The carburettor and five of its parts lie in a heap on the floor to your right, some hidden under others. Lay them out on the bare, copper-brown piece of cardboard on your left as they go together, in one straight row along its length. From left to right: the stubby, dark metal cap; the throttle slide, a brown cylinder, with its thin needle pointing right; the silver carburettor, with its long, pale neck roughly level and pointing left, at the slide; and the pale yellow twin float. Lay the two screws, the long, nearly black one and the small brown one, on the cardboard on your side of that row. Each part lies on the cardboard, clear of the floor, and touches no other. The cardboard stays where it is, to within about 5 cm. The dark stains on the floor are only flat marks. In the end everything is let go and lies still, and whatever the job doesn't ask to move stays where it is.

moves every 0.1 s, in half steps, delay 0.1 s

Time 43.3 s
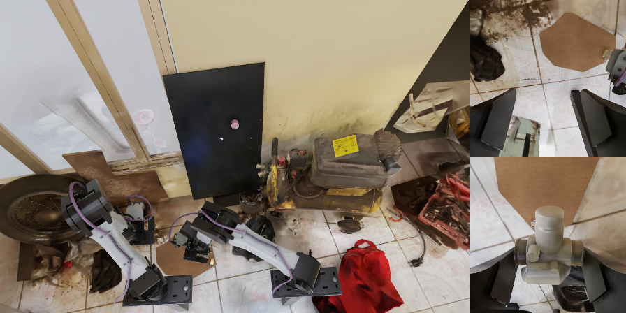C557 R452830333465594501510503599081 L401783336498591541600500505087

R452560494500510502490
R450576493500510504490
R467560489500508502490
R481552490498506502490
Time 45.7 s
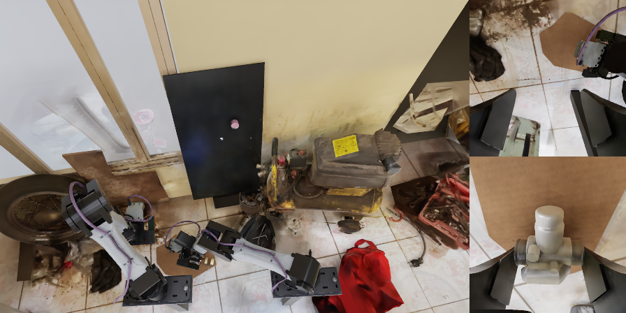C557 R444853331462592503516503599081 L401783336498591541600500505087

R496498504
R496498504
hold
hold
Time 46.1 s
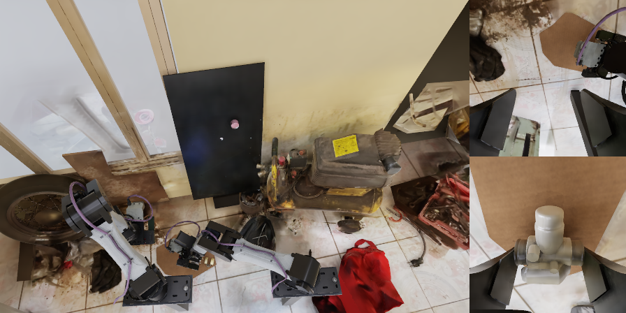C557 R443853332462592503517503599081 L401783336498591541600500505087

R487488507502500502514
R477480512504500504506
R468472515503500506507
R467466515503500506500
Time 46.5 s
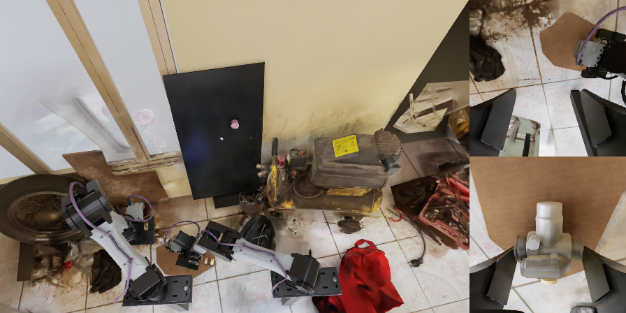C557 R442853332461592504517503599086 L401783336498591541600500505087

R475456512504500504500
R477444510
R483418511502502504500
R483400512503504506500
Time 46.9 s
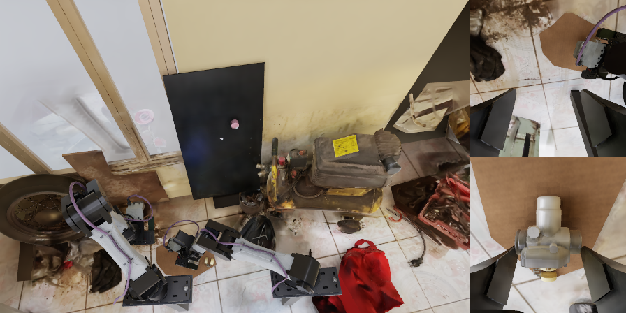C557 R443851332462592504517503599086 L401783336498591541600500505087

R513396515503516506500
R543400518503528506500
R566426520503534506494
R572450523503536506494
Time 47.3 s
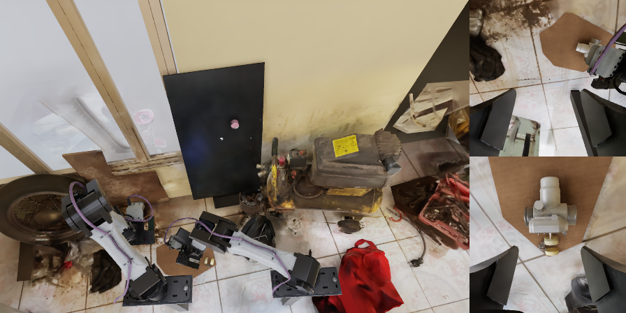C557 R450836330465593506524503597085 L401783336498591541600500505087

R571466533505536507495
R573472533506536505500
R567472532505534507500
R563470532505532507500
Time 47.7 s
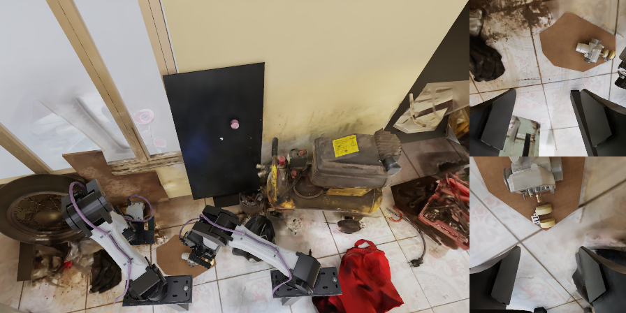C557 R466836330469595511540503592080 L401783336498591541600500505087

R565472532505532509493
R570474530505532507493
R572476529505532507500
R574478525506530505500
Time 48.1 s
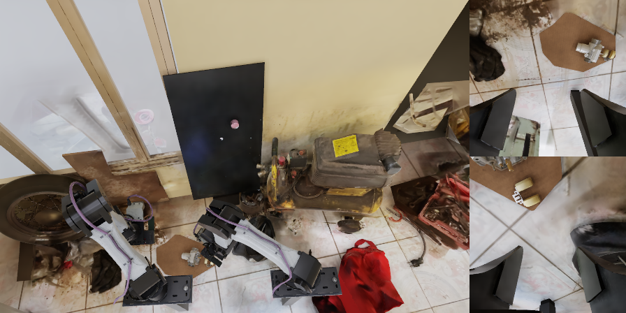C557 R478835331472595514552503585074 L401783336498591541600500505087

R574480523504528504500
R574482521504528502500
R548482520506520505500
R553486515504520502494
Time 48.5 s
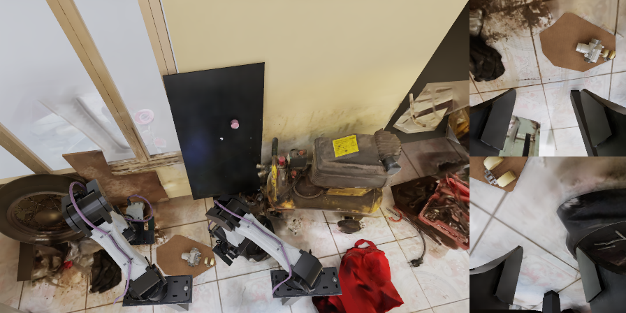C557 R490835333475595517563503577074 L401783336498591541600500505087

R566490508502520500494
R591494498498524496500
R579496495498520496500
R583500489496520496500
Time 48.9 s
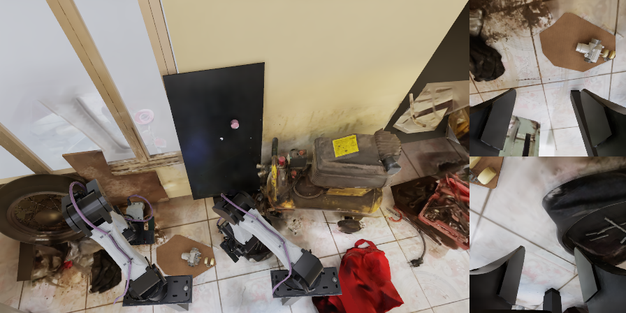C557 R500834335477595521572503569068 L401783336498591541600500505087

R590502486496522496500
R610506478493526493500
R595506472493518493500
R591504470493516493493
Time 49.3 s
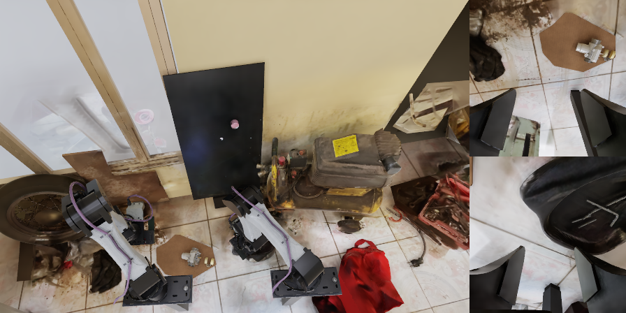C557 R511835337480595523581503559068 L401783336498591541600500505087

R589500476494516495493
R601498475494518495500
R613498472492522495500
R611498468490520495500
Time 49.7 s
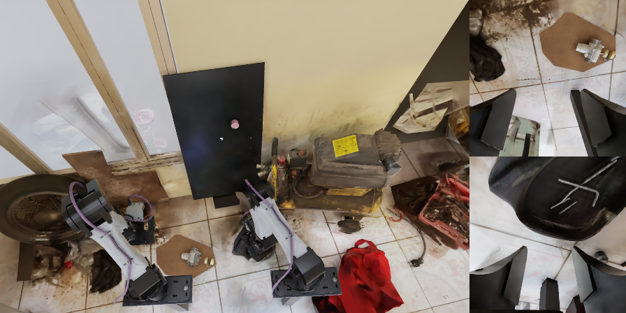C557 R524835338485596525588501547062 L401783336498591541600500505087

R603498467490518497500
R597496467490516499493
R596496462490514499493
R590496458488514501500
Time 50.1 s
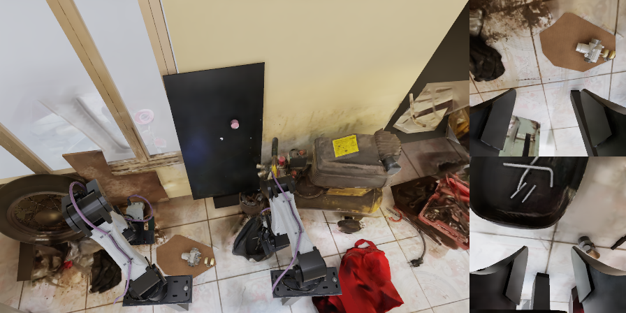C557 R540835340492596526595500532055 L401783336498591541600500505087

R589496454488512501500
R585496451486512503500
R581496449486512503500
R579498451484514505493
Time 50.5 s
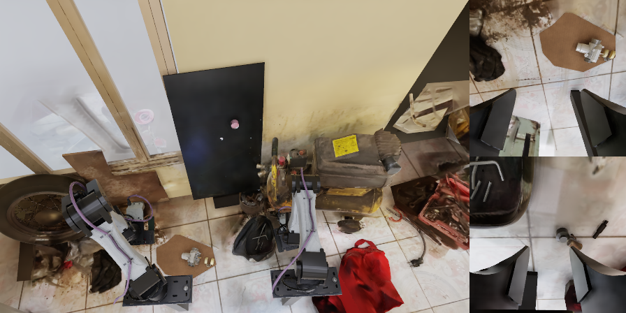C557 R556835340497596528598498517055 L401783336498591541600500505087

R574498457483514507493
R572498464483514507500
R571504472485514509500
R566506478487516509500
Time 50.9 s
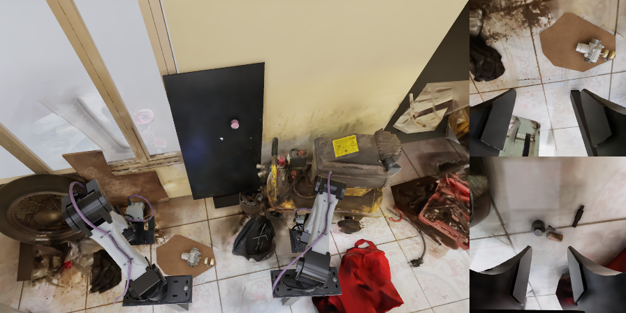C557 R570837337501597524600498503049 L401783336498591541600500505087

R560508481487516509500
R532502479489508509500
R510512475487506511493
R497520472487506511493
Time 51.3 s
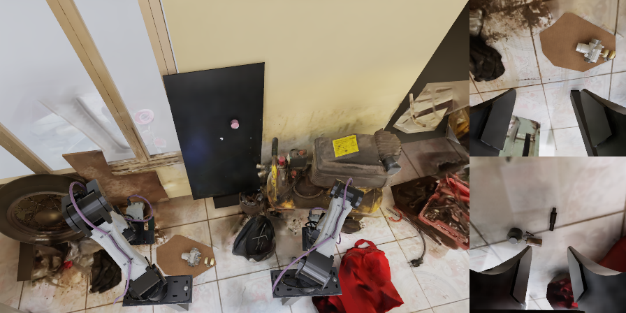C557 R581839340504597523600497493046 L401783336498591541600500505087

R493528469487508513495
R491532461487510513500
R481530446483510514500
R475526444483510514500
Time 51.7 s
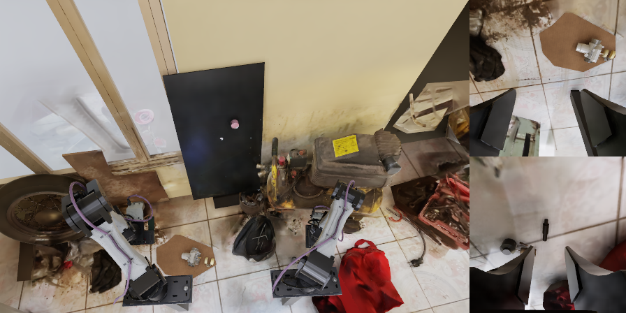C557 R585843343505597524599497490042 L401783336498591541600500505087

R475522447485508513500
R478520452487510513500
R482520454487510511500
R482520454485510511500
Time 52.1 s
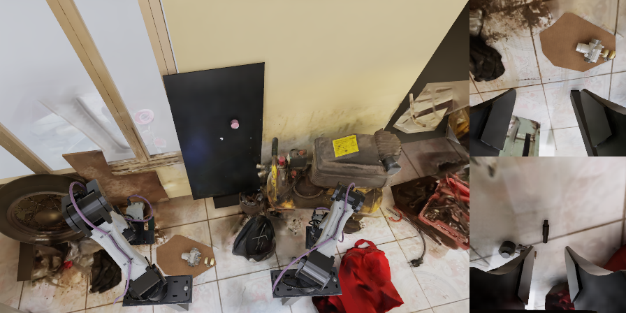C557 R585845343505597523599498487042 L401783336498591541600500505087

R478514454485508511500
R474510449485506511500
R473506447487504511500
R472506449487504511500
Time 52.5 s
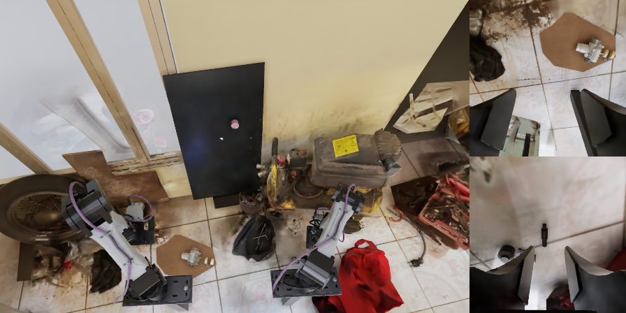C557 R586847343505597523599499485042 L401783336498591541600500505087

R472506449487504511500
R474506449487504511500
R476506454487502509500
R481504466491502507500
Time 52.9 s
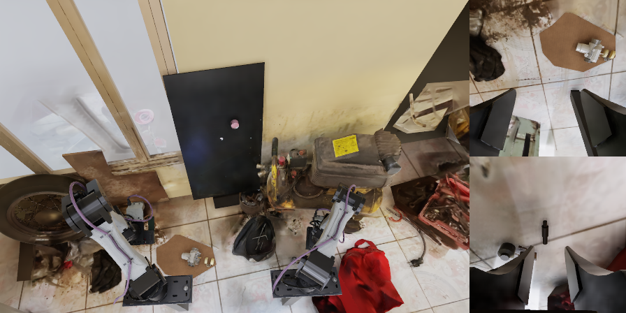C557 R585847340503598520599500484042 L401783336498591541600500505087

R484500476493500505500
R491500487
R496500496
R500500502
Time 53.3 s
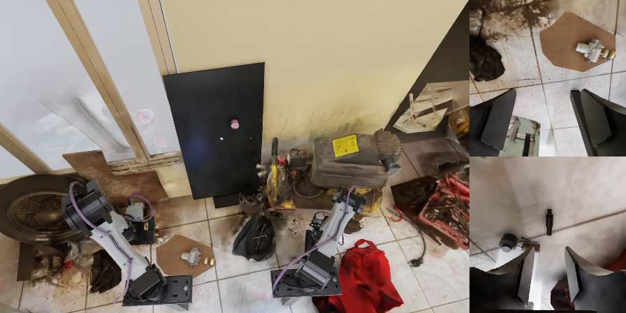C557 R583847337501599517599502484042 L401783336498591541600500505087

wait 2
R500508504
R500514504
R501518506
R503520510
R508518519
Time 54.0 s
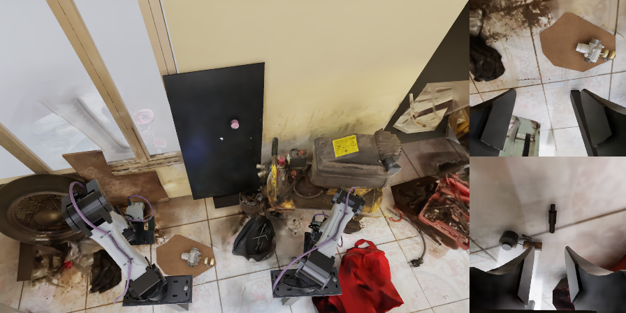C557 R581850335500599515599503484042 L401783336498591541600500505087

R510518521
R506514519
R505508514
R505504514
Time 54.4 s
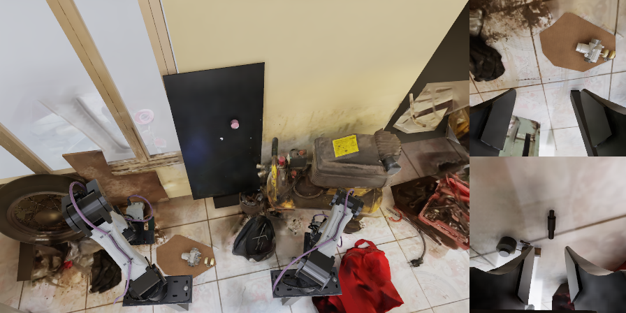C557 R582852335500599515599502484042 L401783336498591541600500505087

R505502514
R507502517
R507502517
R505502514
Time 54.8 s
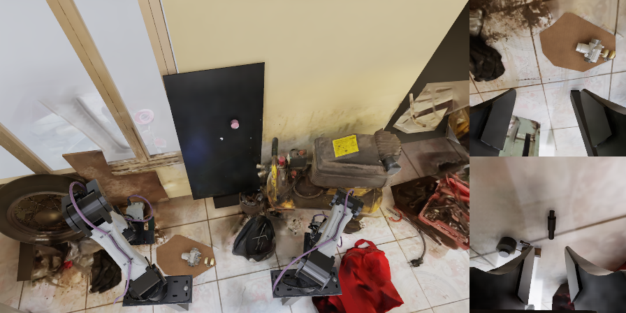C557 R582852336501599516599502483042 L401783336498591541600500505087

R501500508
hold
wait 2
R498512500
R498522498
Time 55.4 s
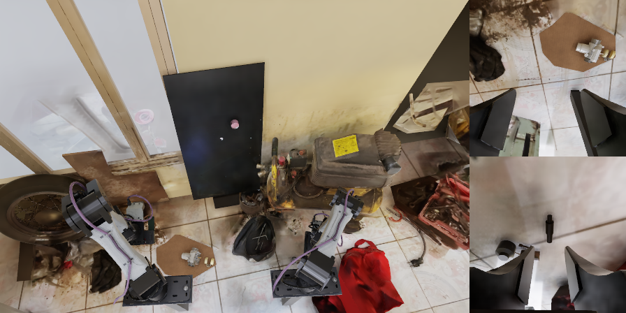C557 R583852337501599516599502483042 L401783336498591541600500505087

R496524498
R496520498
R500516502
R501516508
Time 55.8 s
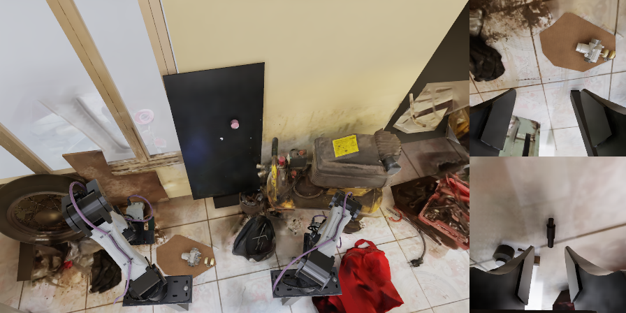C557 R582856336501599516599502483042 L401783336498591541600500505087

R501514506
R499514506
R499514506
R499512508
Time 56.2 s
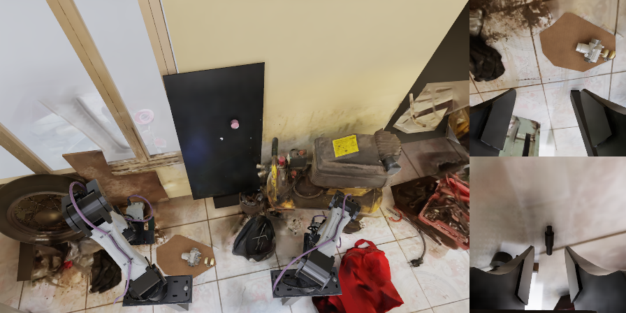C557 R583859337501599517598502483042 L401783336498591541600500505087

R499508506
R498504502
hold
R496500500
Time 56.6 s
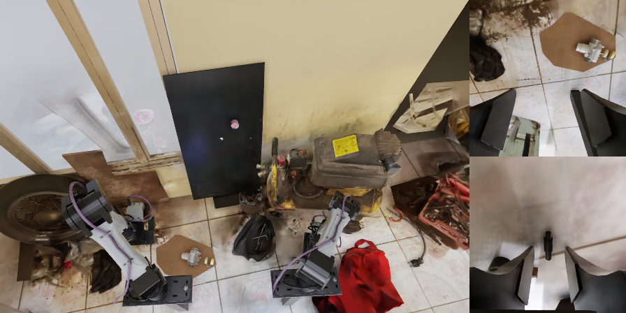C557 R583860338501599517598502482042 L401783336498591541600500505087

hold
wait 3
R498500502500498500460
R500500502500498500460
R512490521504498498478
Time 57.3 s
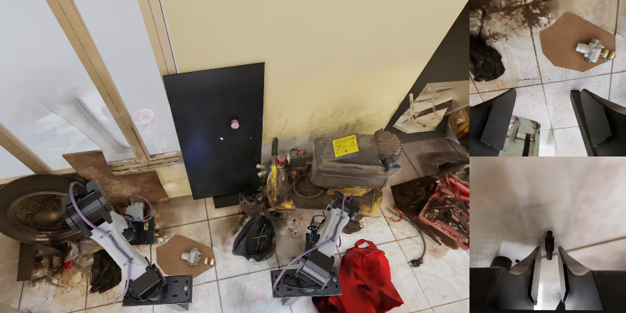C557 R583860338501599516599502483010 L401783336498591541600500505087

R525482538509498495491
R525474538509498495491
R525466536509498495491
R525448536509498495491
R525432538509498495491
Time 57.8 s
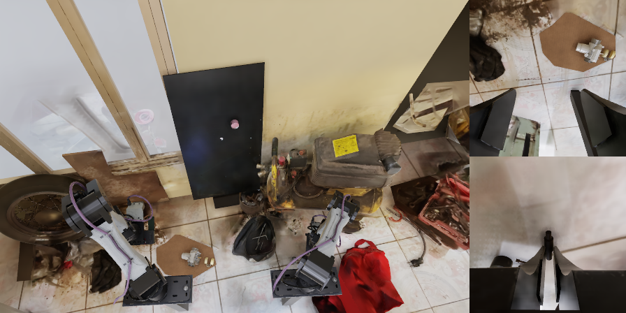C557 R583858338500599516599502483010 L401783336498591541600500505087

R528412543511498493491
R532398549513498493491
R526424541511498493491
R523458534511498493491
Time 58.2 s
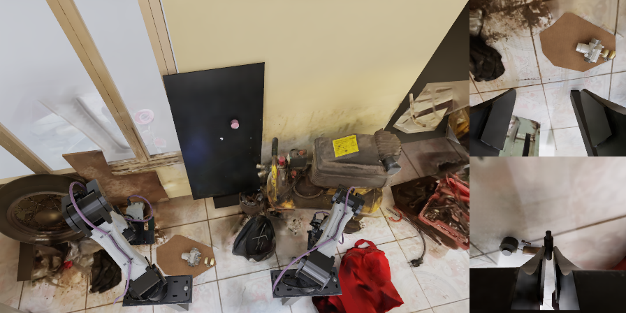C557 R583846339500599515598503483010 L401783336498591541600500505087

R514486521509498495491
R507492509506498497491
R504496502504498496491
R500498498
R499500494502498498491
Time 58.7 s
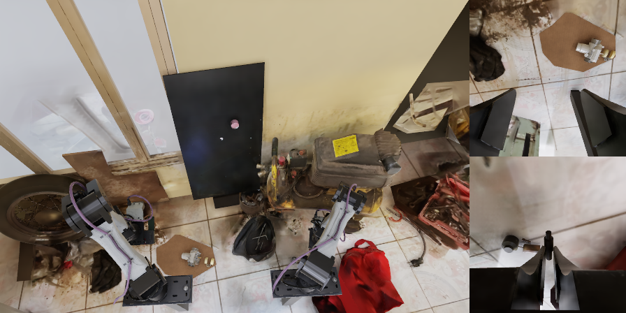C557 R584846339500599516599503483010 L401783336498591541600500505087

R497502492
R497502494
R498502496
hold
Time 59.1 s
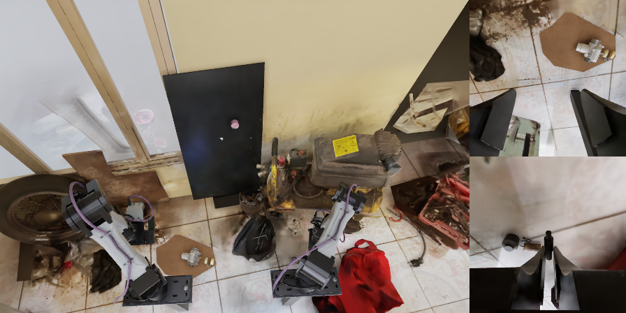C557 R583846338500599515598503483010 L401783336498591541600500505087

hold
hold
R512490517507498495491
R523480532509498493491
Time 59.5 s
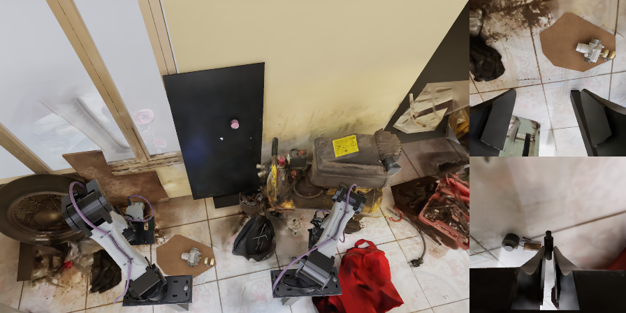C557 R583846338500599516599503483010 L401783336498591541600500505087

R488460525511496495491
R452438518511494495491
R430438516511494495491
R435452530515498493491
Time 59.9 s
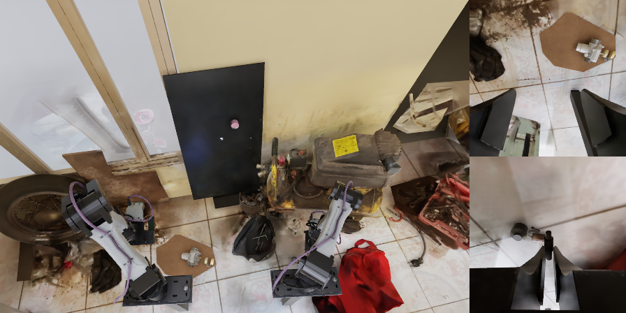C557 R573841333497599513599505489010 L401783336498591541600500505087

R452468544519502490491
R454474542519506490491
R447478535517508491491
R443482529515508493491
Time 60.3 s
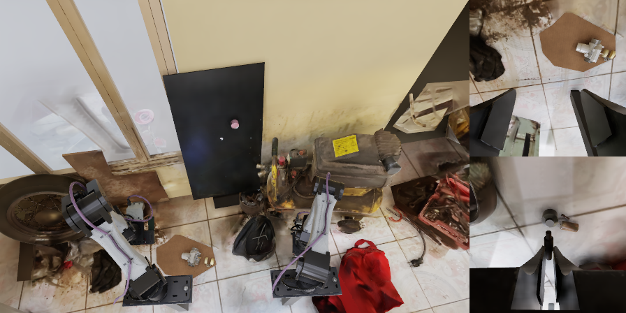C557 R562838333496599515600505494010 L401783336498591541600500505087

R438486520513508493491
R435490512511510495491
R429494504509510495491
R458496502509512495491
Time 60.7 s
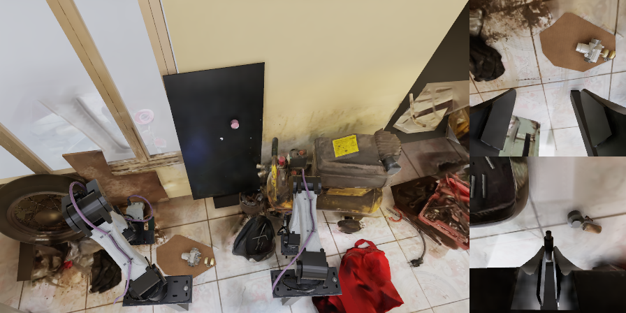C557 R547837334495598519600505499010 L401783336498591541600500505087

R456498496507514495491
R451496491507514495491
R435496490505512494491
R452496494504510496491
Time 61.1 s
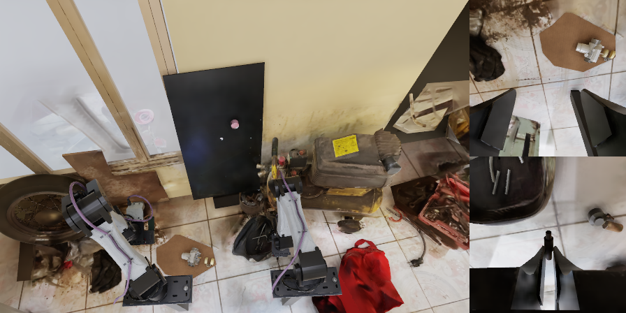C557 R537837331495598519600505501010 L401783336498591541600500505087

R456496494504514496491
R452496494504516496491
R435496490504510496491
R448496495504508496491
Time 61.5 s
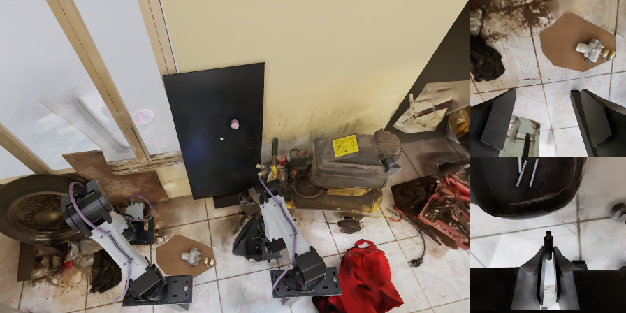C557 R527837328494598520600506502010 L401783336498591541600500505087

R449494503506512497491
R443494509507514495491
R425494507507510495491
R409492506506506497491
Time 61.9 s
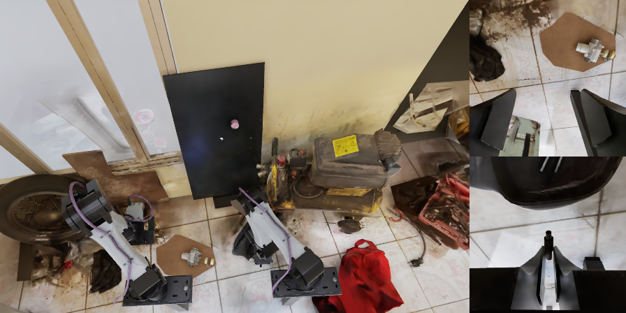C557 R518838323494598519600505504010 L401783336498591541600500505087

R407488512506510499491
R408486516508512499491
R409492512508512497491
R411498506507510495491
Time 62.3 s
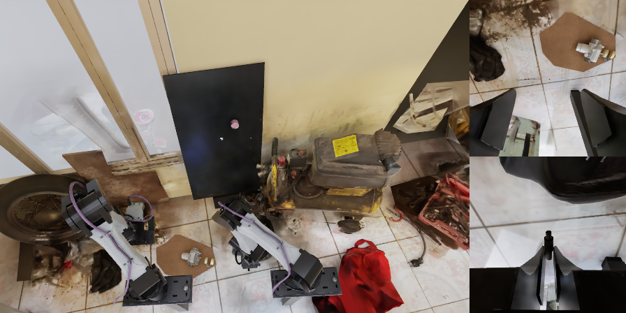C557 R504839320493598519600506506010 L401783336498591541600500505087

R423500505507510495491
R437520504505508492491
R454538502505508490491
R470548499505506490491
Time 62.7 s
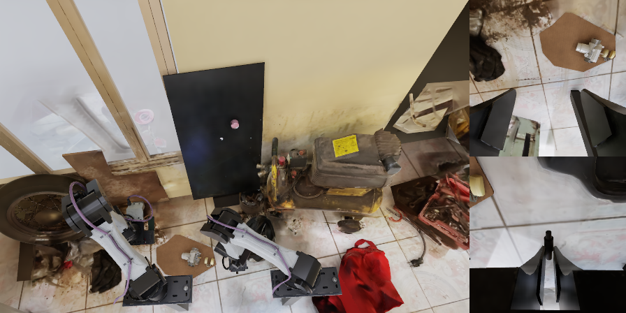C557 R490842319491598520599508507010 L401783336498591541600500505087

R507556491501506486491
R531552491500506482491
R530546499501506484491
R520536506505506488491
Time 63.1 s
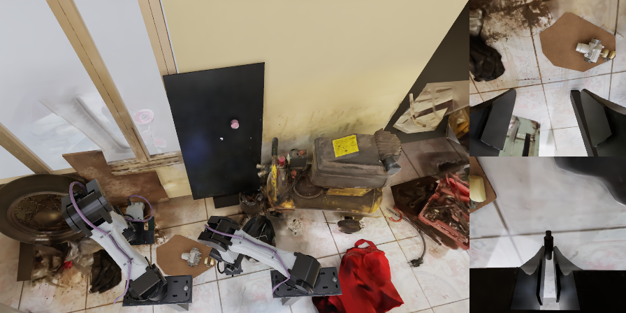C557 R490851316494598518600505507010 L401783336498591541600500505087

R511528509505504490491
R509520509507504493491
R507516511507504493491
R509516511507504493491
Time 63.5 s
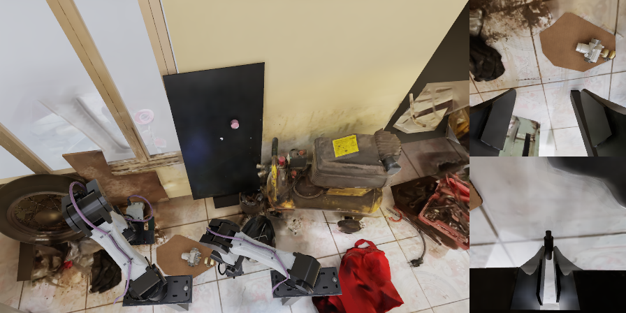C557 R491855315495598518600504507010 L401783336498591541600500505087

R507518513507504493491
R507518513505504492491
R509514511505504492491
R509508511505504492491
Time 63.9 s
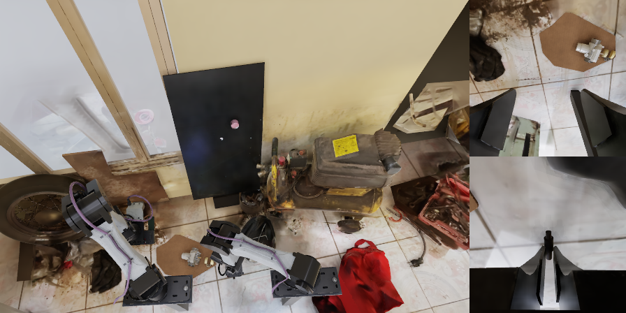C557 R490858316495598518600504507010 L401783336498591541600500505087

R509504511505504492491
R509502511505504492491
R507502513505504492491
R507502511505504492491
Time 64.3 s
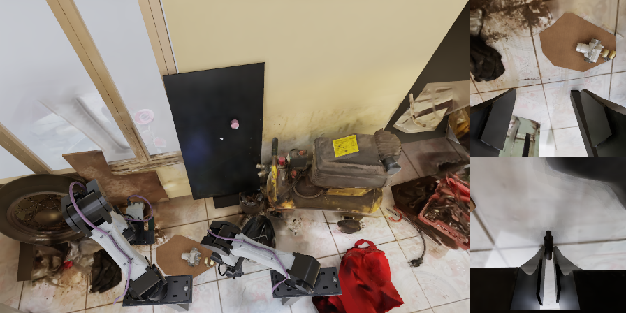C557 R491858316495598518600503507010 L401783336498591541600500505087

R507502511505504494491
R507500507505502494491
R508500503
R504500502
